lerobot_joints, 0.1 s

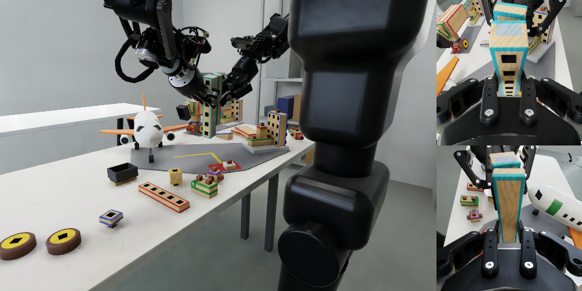R joints 96 -29 -30 93 -104 -6 15, 360 -2 207, 17 74 -65, 98 -6 19, 31. L joints -88 38 33 -93 102 19 -15, 357 50 204, 22 -82 -52, -97 -16 -16, 32. Camera -131 587 296, 62 -73 -29, -77 -64 0
{"right_j1.pos": 96.2, "right_j2.pos": -29.5, "right_j3.pos": -30.2, "right_j4.pos": 92.7, "right_j5.pos": -103.8, "right_j6.pos": -6.3, "right_j7.pos": 14.9, "right_grip.pos": 35, "left_j1.pos": -87.8, "left_j2.pos": 38.3, "left_j3.pos": 33.4, "left_j4.pos": -92.7, "left_j5.pos": 102.5, "left_j6.pos": 18.8, "left_j7.pos": -15.0, "left_grip.pos": 37}

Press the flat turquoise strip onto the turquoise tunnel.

{"right_j1.pos": 96.5, "right_j2.pos": -28.2, "right_j3.pos": -29.7, "right_j4.pos": 88.9, "right_j5.pos": -104.1, "right_j6.pos": -7.4, "right_j7.pos": 19.5, "right_grip.pos": 1, "left_j1.pos": -88.1, "left_j2.pos": 37.2, "left_j3.pos": 33.2, "left_j4.pos": -89.7, "left_j5.pos": 102.9, "left_j6.pos": 19.7, "left_j7.pos": -18.9, "left_grip.pos": 0}
